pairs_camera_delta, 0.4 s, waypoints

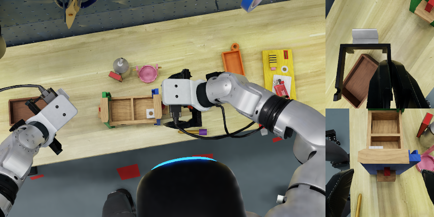R 8 -9 945, -71 17 69, -6 -98 18, 81. L -222 14 949, 19 -32 93, 66 74 12, 4. Camera 1029, 0 -17 -99

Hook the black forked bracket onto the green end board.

R: position x=+0 y=+0 z=+0 rotation rx=+0.0 ry=-0.1 rz=+0.0 grip=+1 | L: position x=+22 y=+9 z=-17 rotation rx=-13.8 ry=-9.7 rz=+22.7 grip=-4
